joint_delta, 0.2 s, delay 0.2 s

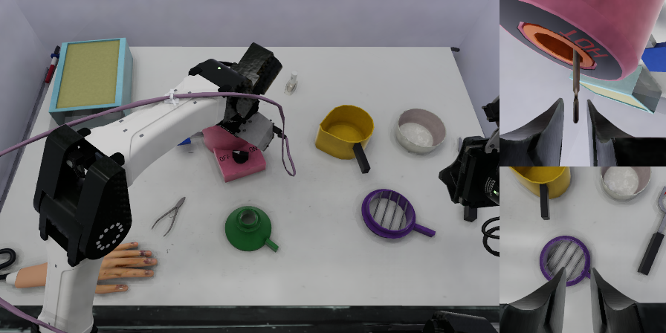R joints -9 47 50 -41 -12 -9, 249 -317 220, 82 8 -57, 10 -100 0, 21. L joints -39 124 109 -51 -31 88, 465 94 147, 59 19 -78, -73 54 -42, 20. Camera -35 16 727, 51 -1 -86, -1 -100 1

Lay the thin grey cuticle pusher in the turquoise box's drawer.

R500500500500500500501 L499501556441500499480
